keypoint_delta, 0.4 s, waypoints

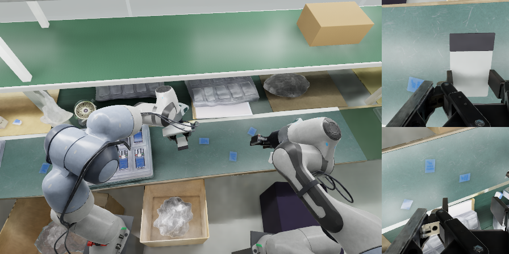R 308 846 431, -32 90 30, -94 -34 3, 62. L -19 1067 564, 23 95 -23, -97 19 -17, 53. Camera 1221, 2 85 52, 100 -3 0

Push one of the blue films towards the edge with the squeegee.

R444501522495503495489493497 L484470485570481489486495491
